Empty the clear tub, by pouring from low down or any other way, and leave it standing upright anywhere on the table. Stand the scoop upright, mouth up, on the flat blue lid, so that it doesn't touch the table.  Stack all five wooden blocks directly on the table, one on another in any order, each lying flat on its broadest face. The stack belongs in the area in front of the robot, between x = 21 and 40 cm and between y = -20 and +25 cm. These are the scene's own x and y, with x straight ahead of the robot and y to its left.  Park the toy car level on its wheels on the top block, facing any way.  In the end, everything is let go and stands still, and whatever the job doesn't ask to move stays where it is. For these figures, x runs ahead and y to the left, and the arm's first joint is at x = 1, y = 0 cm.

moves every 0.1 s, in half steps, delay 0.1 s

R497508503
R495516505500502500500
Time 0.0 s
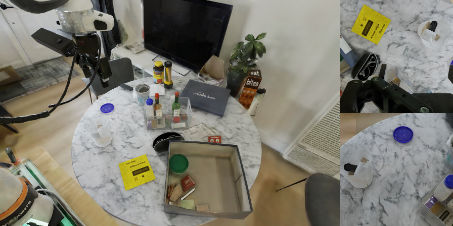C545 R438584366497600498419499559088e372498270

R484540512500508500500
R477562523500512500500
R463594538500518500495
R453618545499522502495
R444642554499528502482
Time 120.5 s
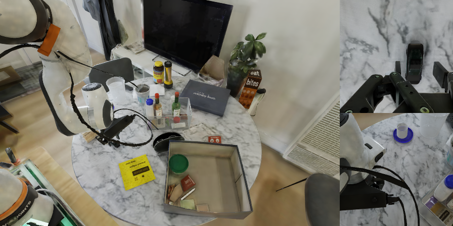C545 R427680375501600501439501421051e422515330

R502518509
R504516509
R504516509
R504516509
R504516509499500502460
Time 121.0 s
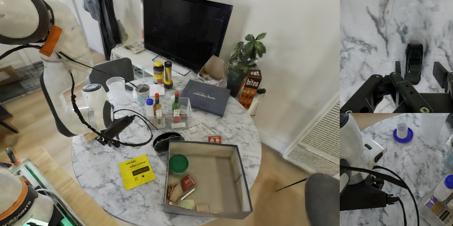C545 R427681376501600501440501420051e422516331

R502512507499500502460
R501508504500500500460
R500502500500500500461
R500498500500500500471
R499498498500500500475
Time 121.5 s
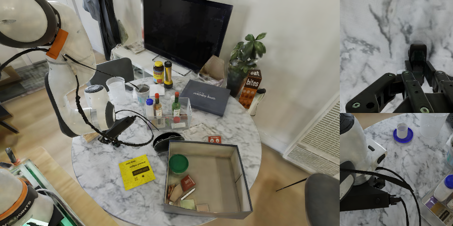C545 R428683377500600500440501420024e423518332

R499498498500500500475
R499498498500500500475
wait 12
R501492498
R501486498
R502466499
R504448501
R506420500
R510400494
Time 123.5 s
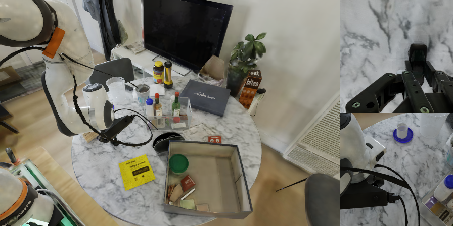C545 R426680378499600502439501420024e422516329

R509392490497500497490
R507392483495502497490
R492410481495518497490
R479426484493532496490
R456452493492558498490
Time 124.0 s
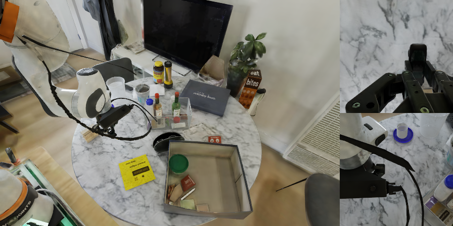C545 R425662379499600503433502426024e413505317

R440468501494580498490
R423480511496606499490
R408488519496622501490
R400490525496632501490
R400492527496638501490
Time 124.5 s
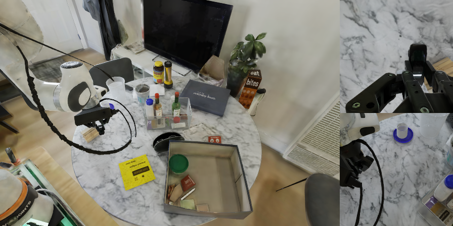C545 R412659381500600502403500477024e403502316

R406492527496634501490
R413492525496628499490
R430494523496606499490
R447498521496584499490
R473506516496554499490
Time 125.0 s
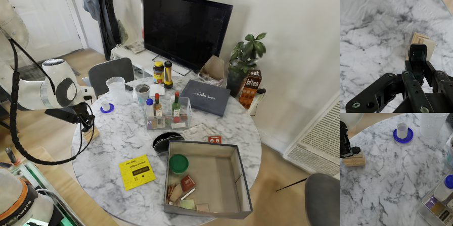C545 R397659384499600502409499541024e399502319

R491516512496532499490
R502526509496516499490
R502534509496508501490
R499534512
R496530514
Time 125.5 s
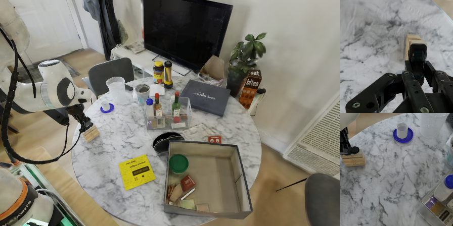C545 R395661384501600501418501557024e398502321

R496522515
R496516515
R496510515
R496506515
R496506514
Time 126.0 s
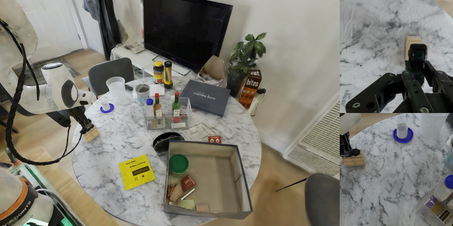C545 R395664384501600500418500558024e401504324

R496506514
R497506512
R498506508
R499504504
hold
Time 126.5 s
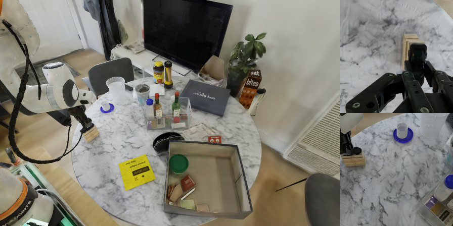C545 R395664386500600501418499558024e401505325

R501502496
R501502496
R501502496
R502504494
R503504495
R503504495
R503504495
R502504494
R502504494
R502504494498500499522
R502504494498500499522
R502504494498500499522
